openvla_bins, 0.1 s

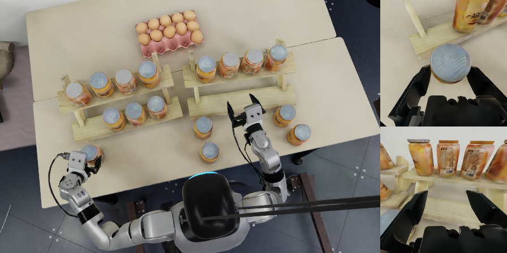R 164 -85 1175, -34 -84 41, 94 -34 9, 74. L -340 100 1220, 19 -59 78, 97 23 -7, 64. Camera 1270, 0 -24 -97

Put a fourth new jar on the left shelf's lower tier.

128 128 128 128 128 128 231 128 128 128 128 128 128 71
